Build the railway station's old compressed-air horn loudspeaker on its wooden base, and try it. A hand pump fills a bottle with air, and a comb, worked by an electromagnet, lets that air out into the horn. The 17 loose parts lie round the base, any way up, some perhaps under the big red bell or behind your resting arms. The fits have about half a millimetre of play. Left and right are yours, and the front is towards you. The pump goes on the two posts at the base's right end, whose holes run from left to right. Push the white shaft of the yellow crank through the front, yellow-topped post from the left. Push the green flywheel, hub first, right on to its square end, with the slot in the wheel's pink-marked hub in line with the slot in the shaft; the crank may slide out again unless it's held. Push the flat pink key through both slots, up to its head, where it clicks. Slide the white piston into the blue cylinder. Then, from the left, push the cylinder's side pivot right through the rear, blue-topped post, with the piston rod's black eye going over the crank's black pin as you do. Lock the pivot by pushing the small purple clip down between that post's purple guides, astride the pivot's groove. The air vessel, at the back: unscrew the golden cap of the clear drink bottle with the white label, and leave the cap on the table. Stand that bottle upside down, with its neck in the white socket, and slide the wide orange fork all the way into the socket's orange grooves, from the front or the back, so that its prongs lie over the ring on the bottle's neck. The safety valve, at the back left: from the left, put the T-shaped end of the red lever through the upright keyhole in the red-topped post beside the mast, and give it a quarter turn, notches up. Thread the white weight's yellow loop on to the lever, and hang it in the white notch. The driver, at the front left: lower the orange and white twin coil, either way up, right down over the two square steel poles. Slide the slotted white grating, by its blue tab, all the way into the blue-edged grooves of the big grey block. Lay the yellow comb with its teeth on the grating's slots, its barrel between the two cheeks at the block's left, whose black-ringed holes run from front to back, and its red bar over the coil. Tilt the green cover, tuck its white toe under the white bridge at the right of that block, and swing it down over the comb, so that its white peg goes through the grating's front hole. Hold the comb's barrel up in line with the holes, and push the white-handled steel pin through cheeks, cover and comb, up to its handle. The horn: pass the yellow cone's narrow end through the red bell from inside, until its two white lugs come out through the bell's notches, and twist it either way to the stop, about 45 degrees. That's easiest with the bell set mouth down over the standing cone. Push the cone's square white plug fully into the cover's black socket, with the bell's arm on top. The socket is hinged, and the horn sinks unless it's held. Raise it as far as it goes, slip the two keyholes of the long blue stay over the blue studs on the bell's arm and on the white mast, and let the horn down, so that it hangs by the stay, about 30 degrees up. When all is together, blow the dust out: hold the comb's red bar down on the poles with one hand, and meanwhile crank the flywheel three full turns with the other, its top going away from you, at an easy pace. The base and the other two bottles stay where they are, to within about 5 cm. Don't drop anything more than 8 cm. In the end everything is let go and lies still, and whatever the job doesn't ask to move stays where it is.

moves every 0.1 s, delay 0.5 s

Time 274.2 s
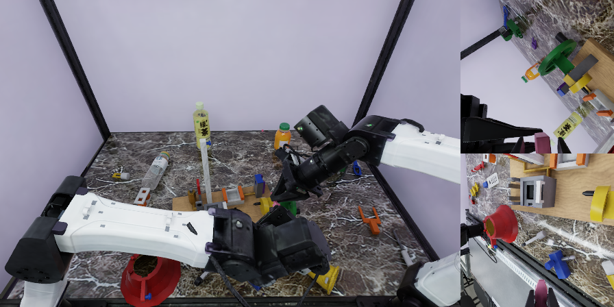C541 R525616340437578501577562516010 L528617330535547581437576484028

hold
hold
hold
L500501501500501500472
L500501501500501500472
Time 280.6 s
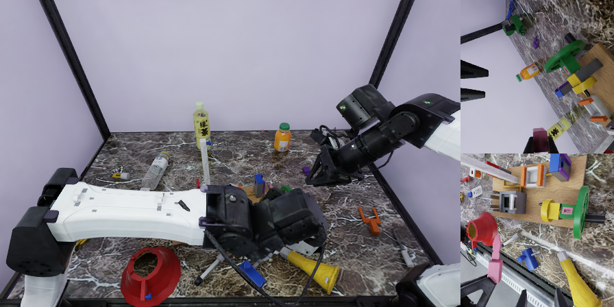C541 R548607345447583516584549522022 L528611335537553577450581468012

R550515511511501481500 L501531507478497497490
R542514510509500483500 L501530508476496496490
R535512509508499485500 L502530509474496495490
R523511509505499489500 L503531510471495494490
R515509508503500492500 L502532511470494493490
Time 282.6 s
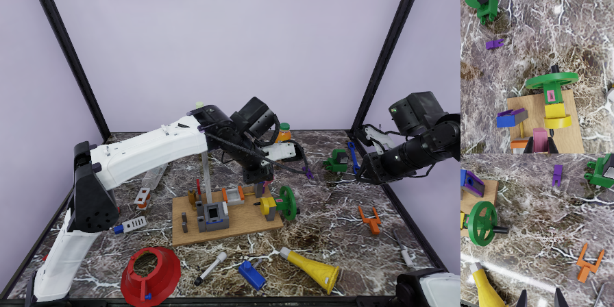C541 R581611353479588543596509528022 L526618361554582521507521402012

L509513500480500491490
L509513501483500492490
L509514501484500493490
L508513500485501493490
L508511498487502493490
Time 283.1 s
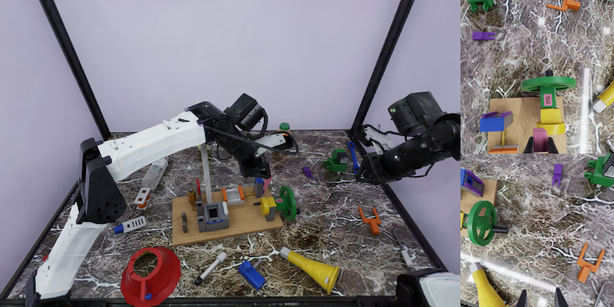C541 R581612353479588542596509528022 L526621364560579506517495402012

L508511498490503495490
L507512497492503496490
L507513495493504497490
L506514495493504497490
L506514495493504497490
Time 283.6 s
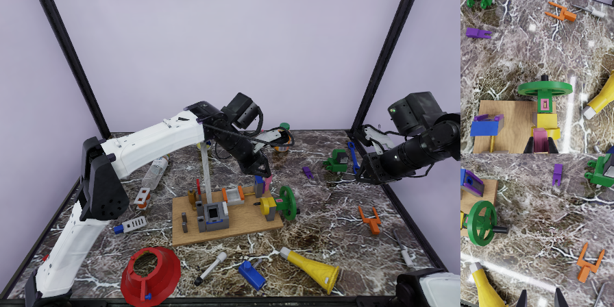C541 R581612353479588542596509528022 L526622366565576500521482404012

L505514495493504498490
L502514496494503499490
L500510497496502500490
L500503497
L500497499
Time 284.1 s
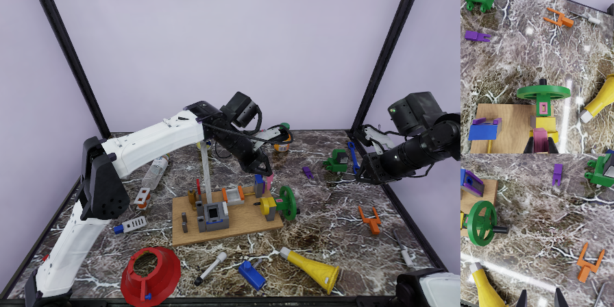C541 R581612353479588542596509528022 L527621366568574498520479404012

L500496499
L500497500
L500497500
L499497500
L499497500
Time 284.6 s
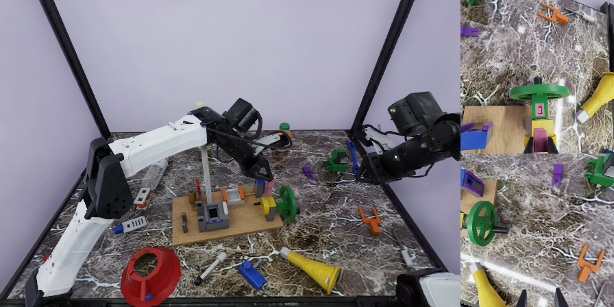C541 R581612353479588542596509528022 L528625365568573492517473405012

L499497500
L499497500
L499497500
L499497500
L502498498
L504499496
L508502497
L511504498502500501490
L514506499
L516509499
L513515497501499503490
L511518497500499504490
L510517498500498504490
L511514499501498503490
L509514498500498503490
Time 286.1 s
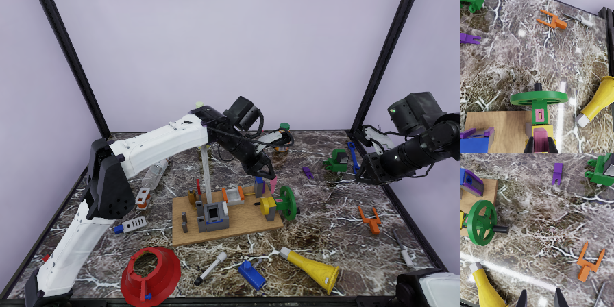C541 R581612353479588542596509528022 L531624366570571493516475405011

L508513498500499503490
L506511499
L505509499
L502510497500499503490
L502510497500499503490
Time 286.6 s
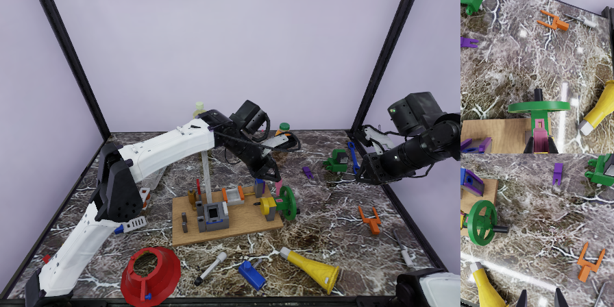C541 R581612353479588542596510528022 L534626366569572494517475405011

L502510497499499503490
L502510497499499503490
L501509498
L500506500
L499500501
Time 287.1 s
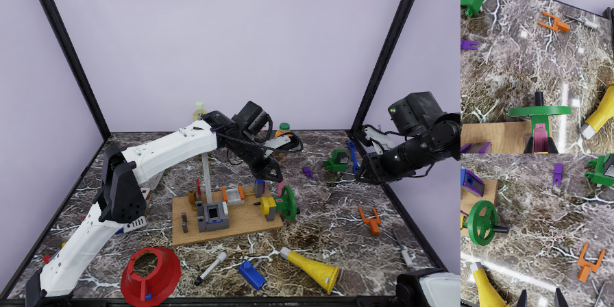C541 R581612353479588542596510528022 L535627366569572495517476404011

L499496501
L499497501
L500497501
L500497501
L500497501
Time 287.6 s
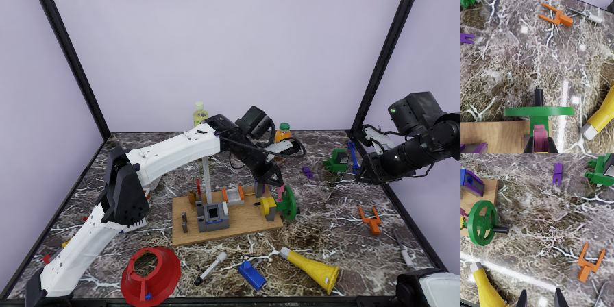C541 R581612353479588542596510528022 L536630365567574494519476405011

hold
hold
hold
L500503499
L500506499499500501490
L500508499
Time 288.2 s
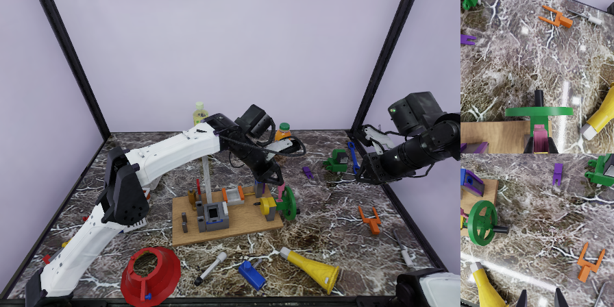C541 R581612353479588542596510528022 L536629365567574495519476405011

L500510499
L500510499
L500509500
L501505501
L501503501
L501503501
L501503501
hold
L501498500
L501497500
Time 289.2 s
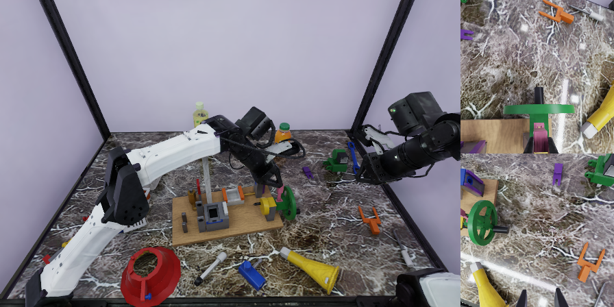C541 R581612353479588542596510528022 L535631365566575494519475405011

L500497501
L500497501
L500497501
L500497501
L499496503
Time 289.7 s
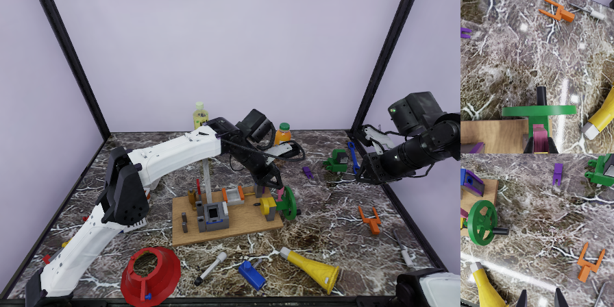C541 R581612353479588542596510528022 L536633365566575494519475405011

L497495505
L498495505
L499496504
L500498502
L501500500500501501490
hold
L501502499
L500509497
L499514497498501504490
L499516497498501504490
L499516497498501504490
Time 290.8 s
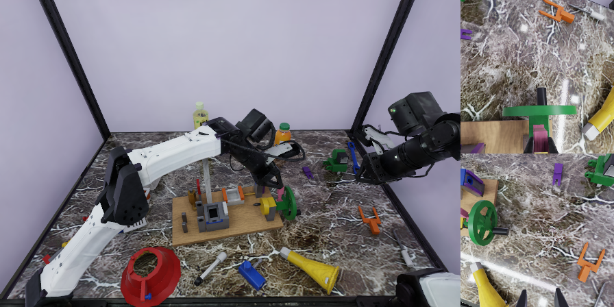C541 R581612353479588542596510528022 L536632365567574494519475405011

L499517497497501504490
L499517497497501504490
L499517497497501504490
L499516498497501504490
L499516498497501504490
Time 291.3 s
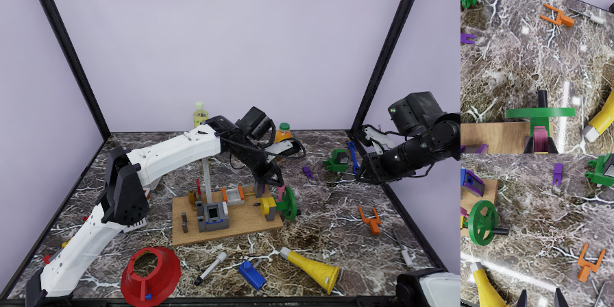C541 R581612353479588542596510528022 L536631365567574495519476405011

L498515497498501503490
L498513497498501503490
L497513497498501503490
L497512497498501503490
L497512497498501503490
L497512497498501503490
L497511497498500503490
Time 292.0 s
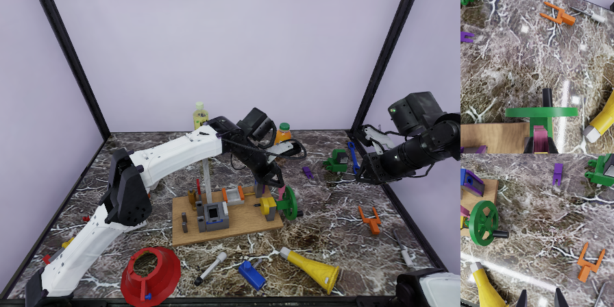C541 R581612353479588542596510528022 L537632365567574494519476405011

L497511497498500503490
L497511497498500503490
L497511497498500503490
L497511497498500503490
L497511497499500503490
L497511497499500503490
L497511497499500504490
L497511497499500504490
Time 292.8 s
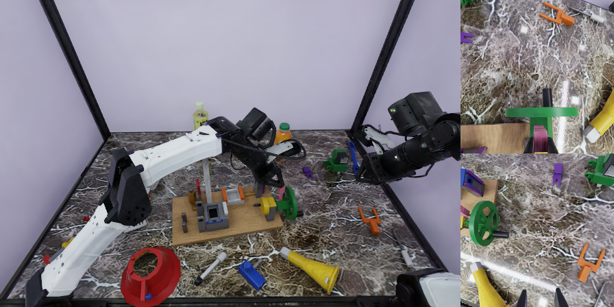C541 R581612353479588542596510528022 L537632366567574494519475405011

L497511497499500504490
L496508499499499503490
L496505501499499503490
L496503502500499502490
L496500502
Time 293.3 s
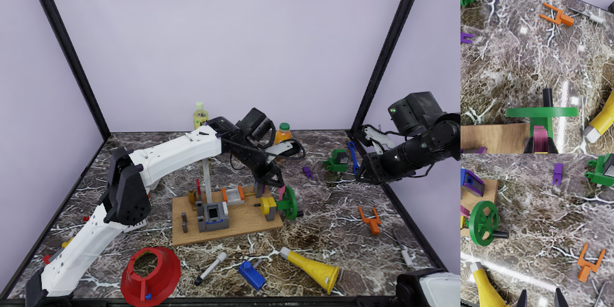C541 R581612353479588542596510528022 L537632366568573494518475405011

L496498502
L496496503501499501490
L495497502
L494498501500499502490
L495500499
L497501497
L497503497
L497504497
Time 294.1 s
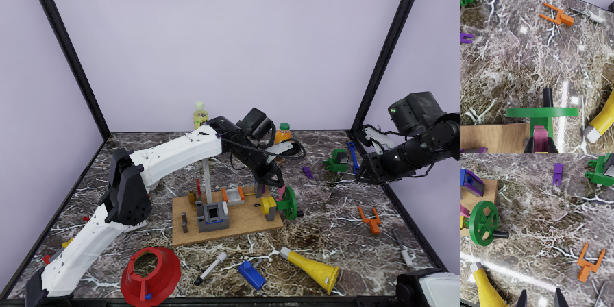C541 R581612353479588542596510528022 L537632366567574494518475405011

L497504497
L497504497499499503490
L497504497499500503490
L497504497499500503490
L497504497499499503490
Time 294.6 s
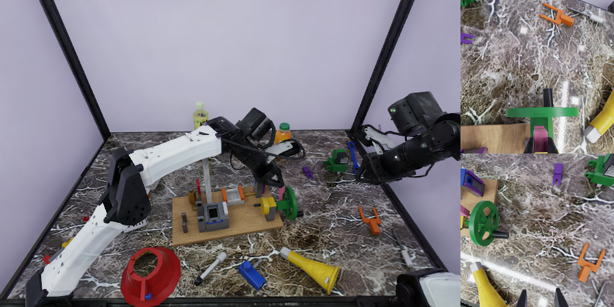C541 R581612353479588542596510528022 L536632366568573494518475405011

L498503498
L499503498
L499502497
L499502497
L499503497
L498503497
L498502498
L498502497
L498502497
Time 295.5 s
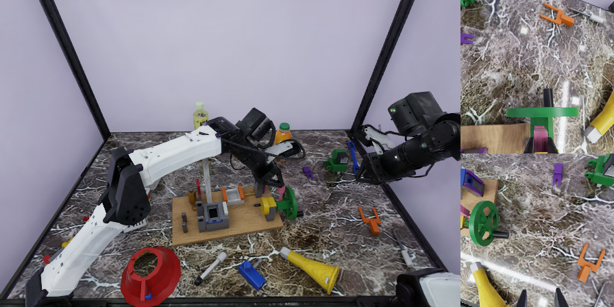C541 R581612353479588542596510528022 L537632366568573494518476405011

L498502498
L498503497
L499503497
L498505496498498502490
L498506495498497503490
L498507495498497503490
L498508495498498503490
L497508496498500502490
L496508498498502502490
L496508498499503502490
L496508498498505501490
L496508498499505501490
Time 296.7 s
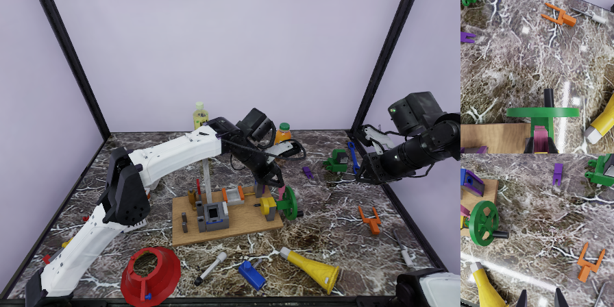C541 R581612353479588542596510528022 L537632366567574495520476405011

L496508498498504501490
L497508497498502502490
L498508495498501502490
L498508495497500502490
L498508496497499502490
L498509496497499502490
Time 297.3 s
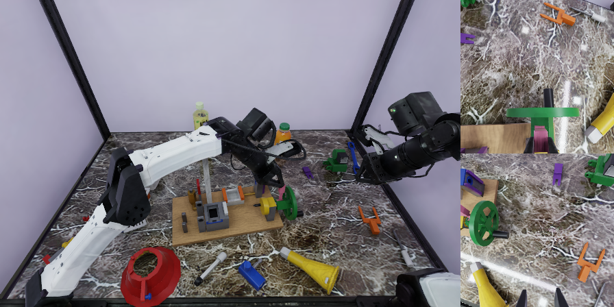C541 R581612353479588542596510528022 L537632366567574495518477404011

L498509496498500502490
L498508495498500502490
L498508495497500502490
L498508495497500502490
L498508495497500502490
L498508495497500502490
L498509495497500502490
L498508496497500502490
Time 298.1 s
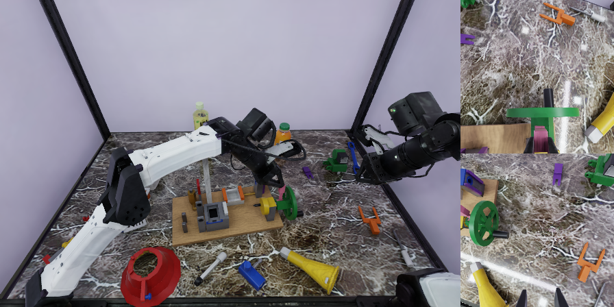C541 R581612353479588542596510528022 L537632366567574495518477404011

L498508495498500502490
L498508495498500502490
L498508495497500502490
L498508495497500502490
L498508495497500502490
L497511498497499503490
L496514501497499503490
L499513498497500503490
L501513495497501502490
L501512493497501502490
L501511492497501502490
L499511491497501503490
L498511491497501503490
L496512494497500503490
L494512496497499504490
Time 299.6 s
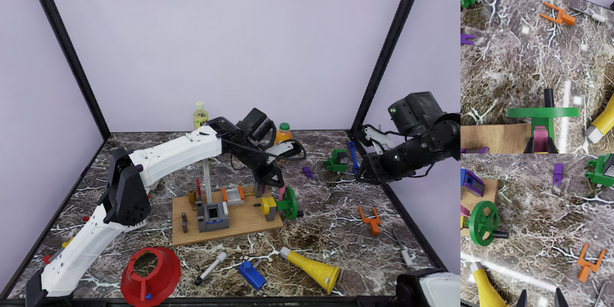C541 R581612353479588542596510528022 L537632366567574495518477404011

L494512496497499504490
L494513497496499504490
L494513498496499503490
L496513499496499503490
L497513500497499503490
L498513497497500503490
L498512494497500503490
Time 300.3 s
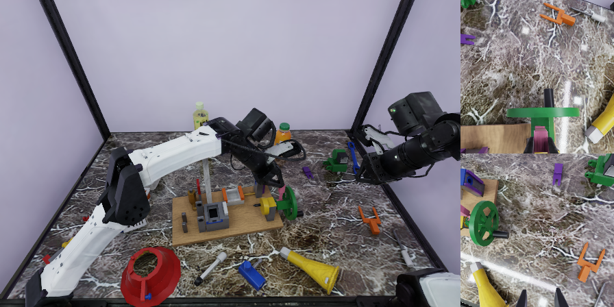C541 R581612353479588542596510528022 L537632366567574495518477404011

L499512493496501503490
L499512493496501503490
L499512493497501503490
L498512493497500503490
L498512494497500503490
L498512493497500503490
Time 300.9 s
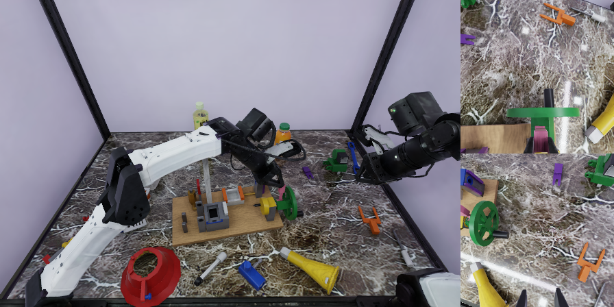C541 R581612353479588542596510528022 L537632366567574495518477404011

L498512493497500503490
L498512493497501503490
L499512493496501503490
L499512493496501503490
L499512493497501503490
